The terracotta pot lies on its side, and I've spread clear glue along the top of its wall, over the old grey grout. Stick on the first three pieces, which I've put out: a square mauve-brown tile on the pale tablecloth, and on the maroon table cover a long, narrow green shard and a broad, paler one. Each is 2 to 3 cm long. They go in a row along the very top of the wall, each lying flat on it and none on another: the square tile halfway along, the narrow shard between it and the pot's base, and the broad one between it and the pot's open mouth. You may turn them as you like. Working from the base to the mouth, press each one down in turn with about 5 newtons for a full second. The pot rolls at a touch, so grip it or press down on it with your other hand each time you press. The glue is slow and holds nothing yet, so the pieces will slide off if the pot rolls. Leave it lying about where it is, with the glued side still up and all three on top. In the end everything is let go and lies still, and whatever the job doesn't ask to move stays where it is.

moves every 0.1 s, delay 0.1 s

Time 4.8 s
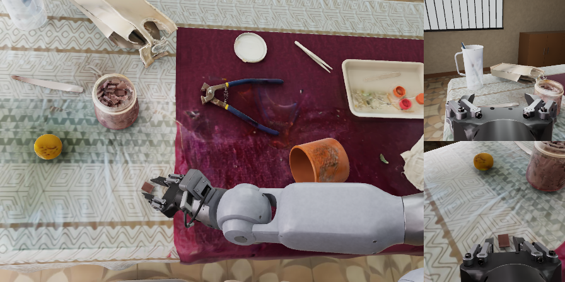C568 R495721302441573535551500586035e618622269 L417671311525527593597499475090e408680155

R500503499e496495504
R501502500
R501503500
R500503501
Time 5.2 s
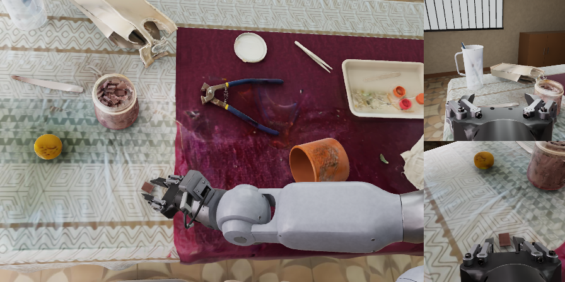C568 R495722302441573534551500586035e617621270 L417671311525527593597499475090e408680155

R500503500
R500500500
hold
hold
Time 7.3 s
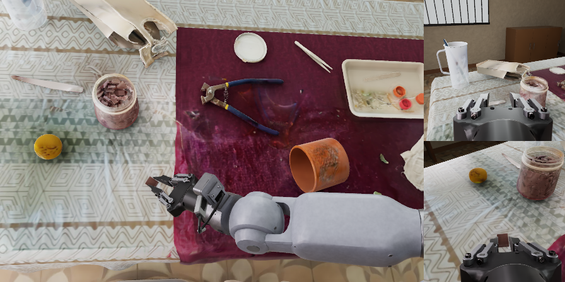C568 R497715304438566542555499584020e623621263 L425673312533531589594498466037e399674157

R543472507502512504500 L559512506492518500500e450473541
R544475506501512502500 L559513506492518500500e448465548
R545477507500512500500 L559516506492517501500
R546479507500512500500 L559515506493516501500
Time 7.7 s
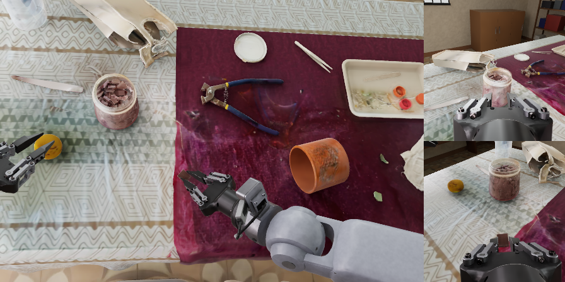C568 R517704306444562555570500572020e636619236 L452679314556542571581492442027e379663177

R547479509500512500500 L560514506493516501500e469471571
R547480509500512500500 L560514507493515501500e483487572
R547479510500512500500 L558516507494514502500
R548480509499513499500 L563513507494514500500
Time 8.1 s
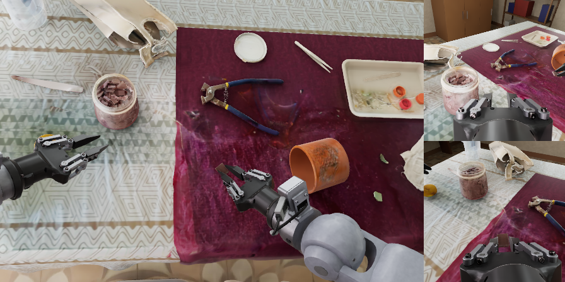C568 R537697308455564562581501559020e641622211 L476685316569550553566486427027e370658205

R548480511499513499500 L565510508495513499500
R548481511499512499500 L561513509495513501500
R550482511499512499500 L562515507495512501500e518491571
R551483511499513499500 L560515509495511501500
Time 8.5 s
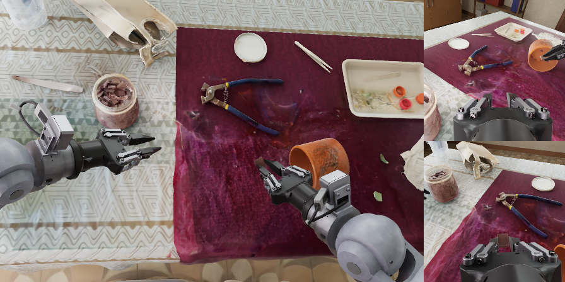C568 R557690311467567567590501544020e639627193 L503690319578552535551479417027e378663232

R551486511498513499500e495497480 L562515507495510501500
R552489511498512499500e497492485 L561515508496509501500
R552497509497512498500 L561516508497508501500
R550502509497512499500 L561516509496507501500
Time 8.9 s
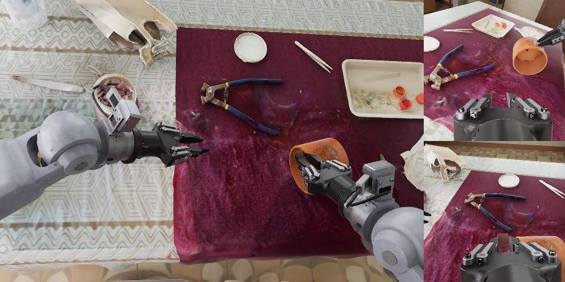C568 R575686314478569569596501530020e637627186 L526695320581554522540474412027e390663254

R539507507498509499500 L561517509497506501500e548498543
R532511505498508499500 L560517509497506500500
R520510503498506500500e501485502 L557518508497505501500
R512508501499503500500e501483503 L554518510498503501500
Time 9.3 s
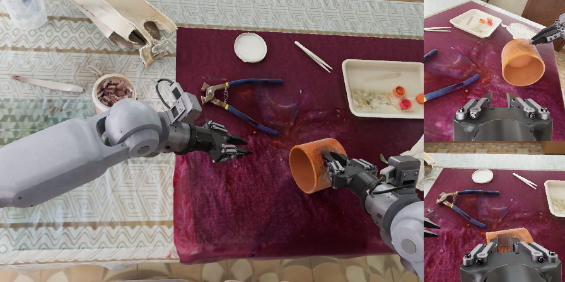C568 R592689317489573568599500515020e637626184 L555702323583555510531470410027e412663272

R505504501 L544515508499502501500e540490522
R502501500 L534515506499502501500e531485519
L519512507
L512509504
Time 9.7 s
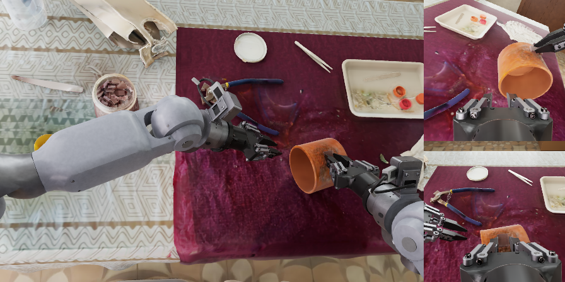C568 R594691317491573568599500514020e637622185 L571707325583556506528468409027e428661280

Re500494501 L505505503e504491506
Re500494501 L502501500e500491505
L498501501
hold
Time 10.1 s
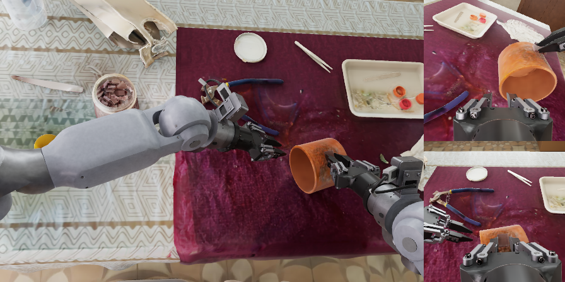C568 R594690317491573568599500513020e637621185 L575709325583556505527468409027e431659282

hold
hold
hold
hold
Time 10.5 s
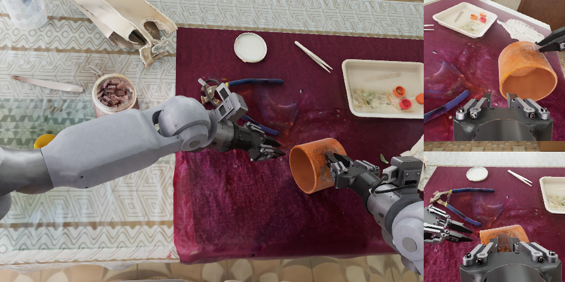C568 R594690317491573568599500514020e637621185 L574709325583556505528468409027e431659282

hold
L503501500
L506502500
L513505500e511490507
L518509500e516488509
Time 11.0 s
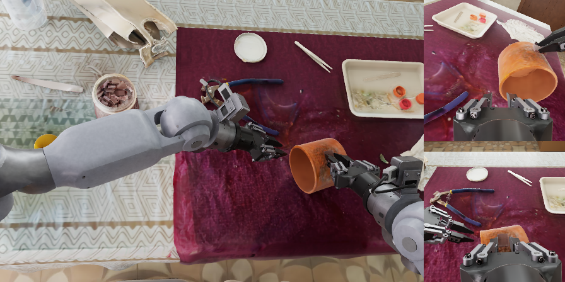C568 R594690317491573568599500514020e637621185 L576709325583556505528468409027e432658282

L517512501
L515512502
L511509502
L507507500e507492505
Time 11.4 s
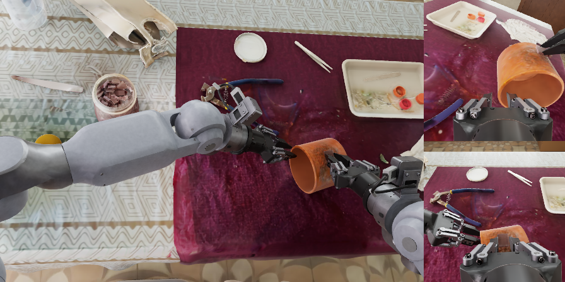C568 R594690317491573568599500514020e637621185 L582712325583556506527468409027e438656284

L503504500e503491504
L500502502
L500501501500499500480
L500501500500499500480
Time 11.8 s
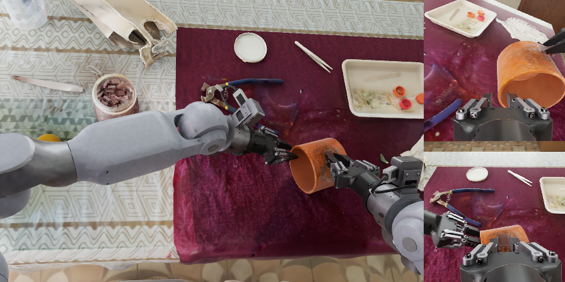C568 R594690317491573568599500514020e637621185 L584714326582556506528468409023e440654286

L501500499500500499488
hold
hold
hold
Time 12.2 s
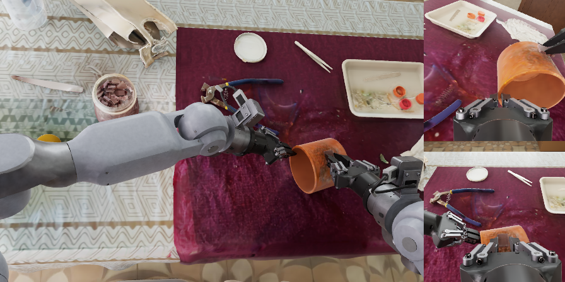C568 R594690317491573568599500514020e637620185 L584714325583556506528468409007e440654285

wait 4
R500502500
R501504500
R501505499
R502506499
R501506500
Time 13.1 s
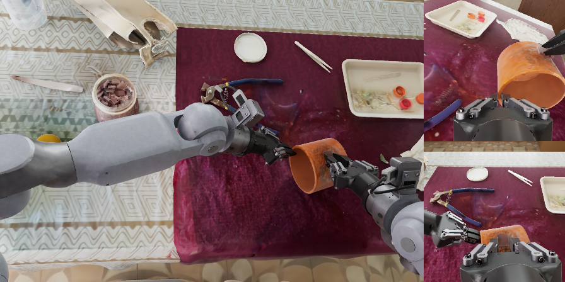C568 R594691317490573568599500514020e637620185 L584714325583555506528468409007e440655285

R501506500
R501504499
R502504499
R502503499
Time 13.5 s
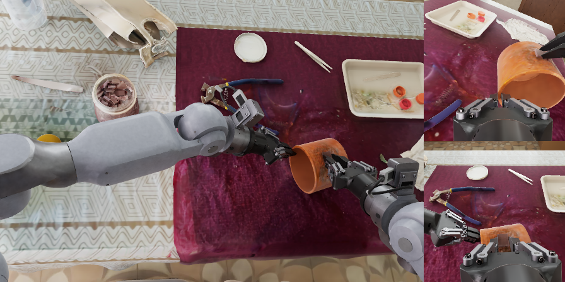C568 R594693317490573568599500514020e637620185 L584714325583555506528468409007e440655285

R501503499
R501504499
R501504499
R500500500
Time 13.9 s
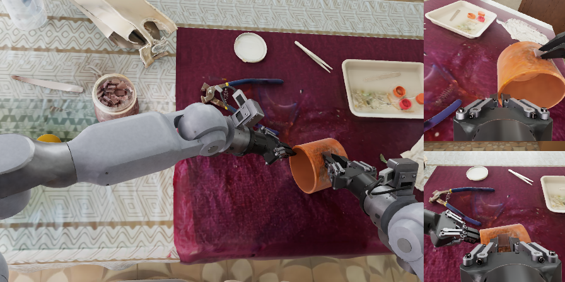C568 R594693317490572568599500514020e637620185 L584714325583555506528468409007e440655285

hold
hold
hold
R501501500501500500514
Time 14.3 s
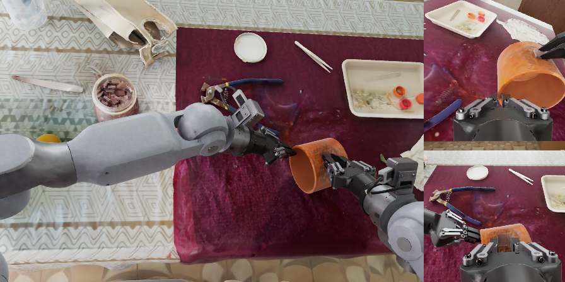C568 R594693317490573568599500514020e637620186 L584714325583555506528468409007e440655285

R501500500501500500506
hold
hold
hold
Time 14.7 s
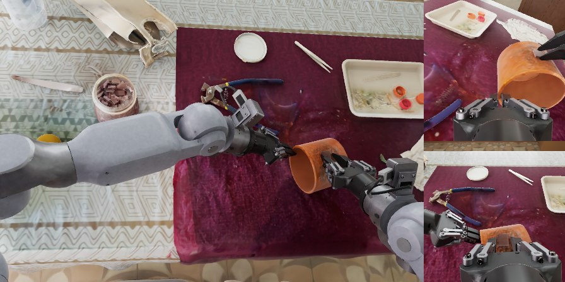C568 R594693317490572568599500514027e637620186 L584714325583555506528468409007e440655285

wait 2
R499496500
R499491500
R500492501
R501496502
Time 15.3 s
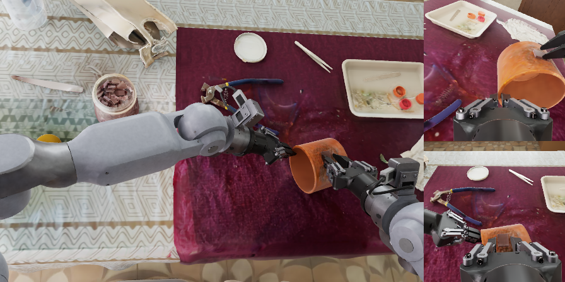C568 R594691317490573568599500514027e637620185 L584714325583555506528468409007e440655285

hold
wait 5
R500496501
R500493500
R502490500
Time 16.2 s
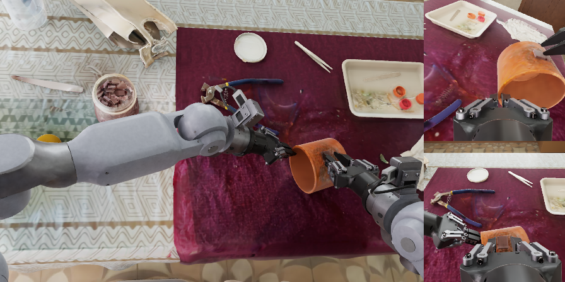C568 R594690317490572568599500514027e637620184 L584714325583555506528468409007e440655285

R503489500501500500500
R517489501504498501528
R531491501506497501528
R552498501505498501519
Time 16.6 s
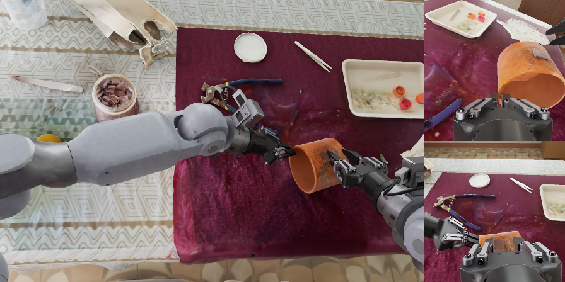C568 R598685318488569571599500517042e636621181 L584714325583555506528468409007e440655285

R559505500502496501505e494491486
R566516499499497500500e499492498
R565522500498497499500
R559532500497496499500
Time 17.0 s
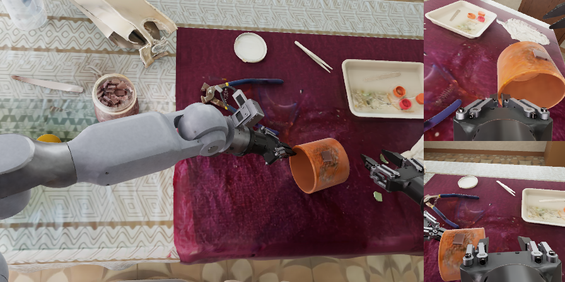C568 R620687318482567572597500524053e634619176 L584714325583555506528468409007e440655285

R554538500496496499500
R548543501495496499500e509509526
R543544503495496499500e509512530
R530537508497497499500
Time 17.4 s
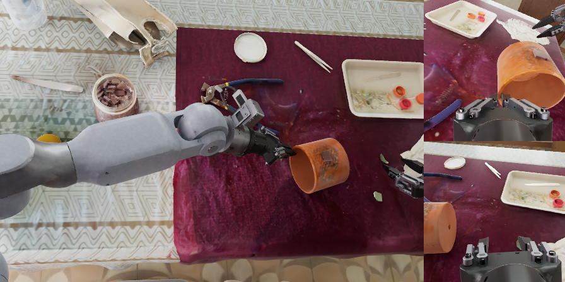C568 R640702318477570567595500532053e637619185 L584714325583555506528468409007e440655285

R519532510497498498500
R507523508497499499500
R501515506
R500508502
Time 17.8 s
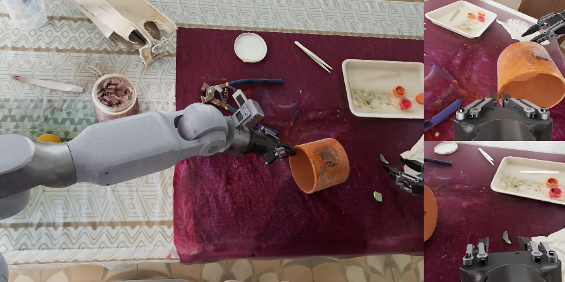C568 R646712321476573565594500535053e640621195 L584714325583555506528468409007e440655285

R499504500
R499502499
R499502499
R499502500
R499502500
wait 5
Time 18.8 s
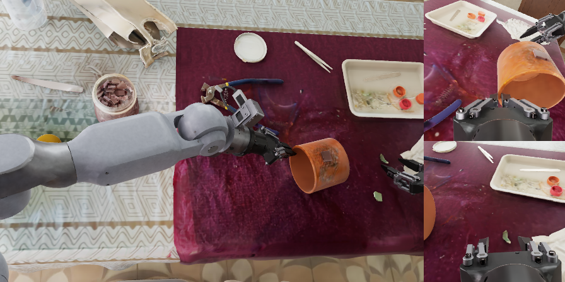C568 R646714322476573564594500534053e640621197 L584714325583555506528468409007e440655285

R500501501500499500470
R500502503500499500470
R500505507500500500479
R499508511500500500495
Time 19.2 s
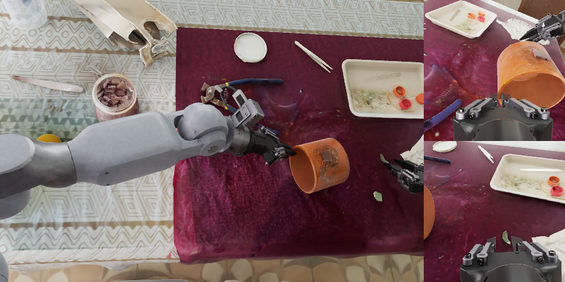C568 R646715323476573564594500535027e640621198 L584714325583555506528468409007e440655285

R499510510
R500511507
R501509503
R501506501
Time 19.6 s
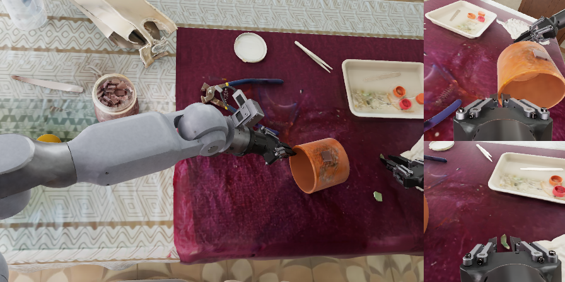C568 R645719327476573564594500535025e641621203 L584714325583555506528468409007e440655285

R501502501
hold
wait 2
R500501500
hold
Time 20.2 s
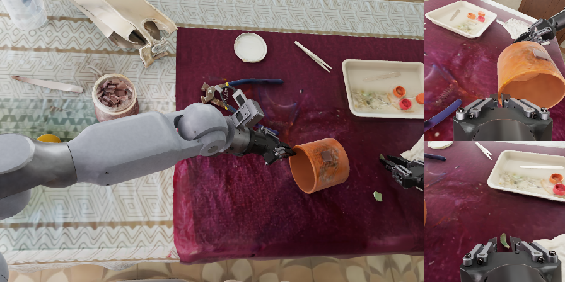C568 R646720327476573564594500535025e641621204 L584714325583555506528468409007e440655285

R500502500
R500502500
R500503500
R500503500
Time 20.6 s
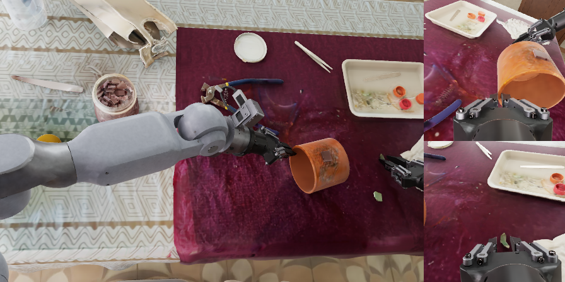C568 R646720327476573564594500535025e641621204 L584714325583555506528468409007e440655285

R500502500
R500502499
R500503499
R500503500
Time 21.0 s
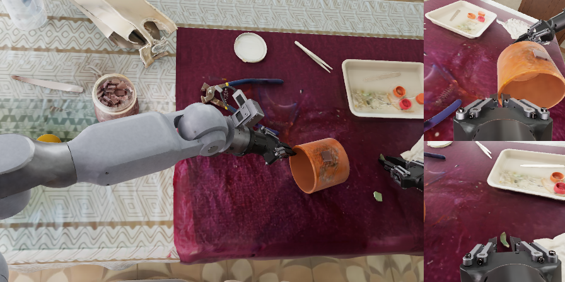C568 R646721327476573564594500535025e641621205 L584714325583555506528468409007e440655285

R500500500
R500500500
hold
hold
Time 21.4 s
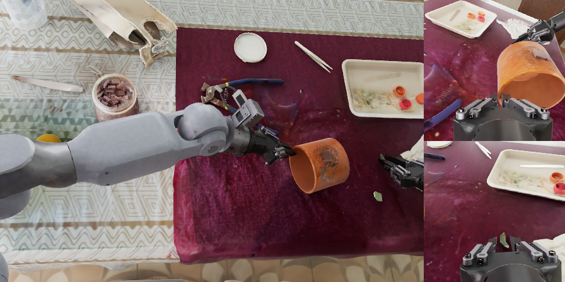C568 R646721327476573564594500535025e641621205 L584714325583555506528468409007e440655285

R500500500500500500483
R500500500500500500483
R500500500500500500490
hold
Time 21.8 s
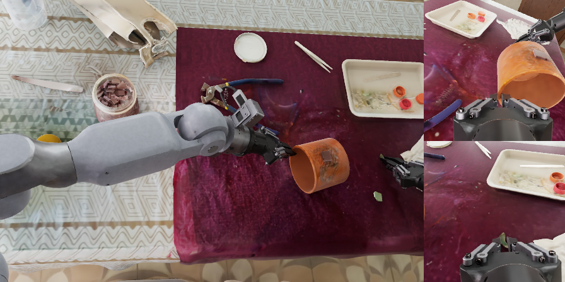C568 R646721327476573564594500535013e641621205 L584714325583555506528468409007e440655285

hold
hold
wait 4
R499495500501500500490
R499490500502500501490
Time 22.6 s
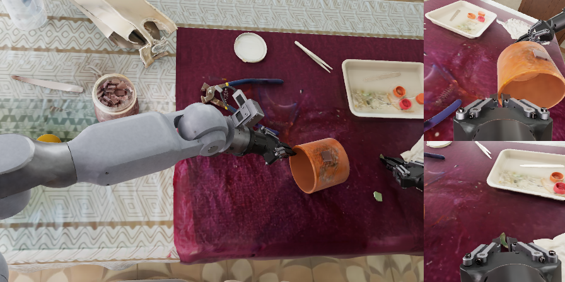C568 R646721327476573564594500535013e641621204 L584714325583555506528468409007e440655285

R496478499505503502490
R492468499508505503490
R478460496507506503490
R467457494505507502490
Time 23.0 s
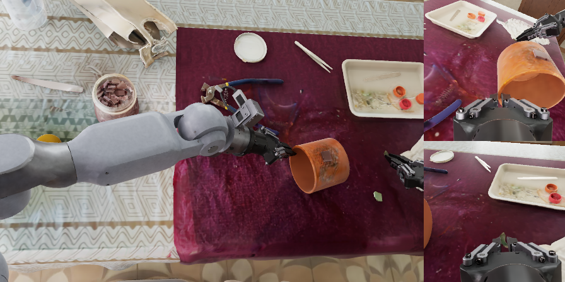C568 R644712326478568570595500530013e640621196 L584714325583555506528468409007e440655285

R455456494503506501490e491509461
R451460493500506500490e492509469
R448461494499506500490
R448463493498505500490
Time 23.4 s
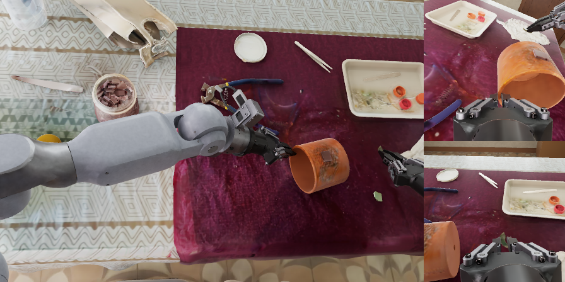C568 R628697323487567573598500518013e637623183 L584714325583555506528468409007e440655285

R448471492498505500490
R450477491497505499490e501494503
R458494491496504499490e503487509
R466508494497502499490
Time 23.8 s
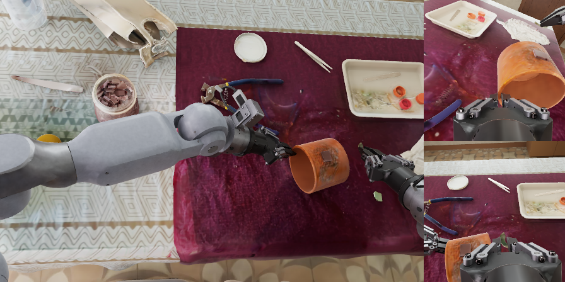C568 R610687321494571570600501508013e636624181 L584714325583555506528468409007e440655285

R479512495497501500490
R487509496498501500490
R495505498
R496503499
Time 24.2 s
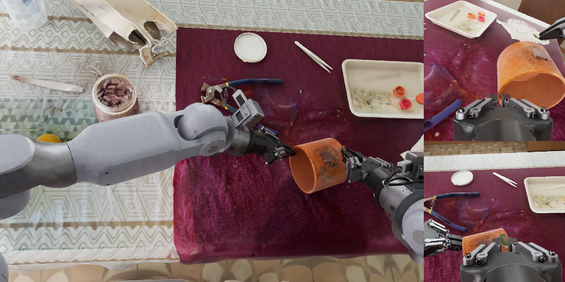C568 R603690319496573569600500505013e637622185 L584714325583555506528468409007e440655285

hold
hold
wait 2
R500502499
R500504498
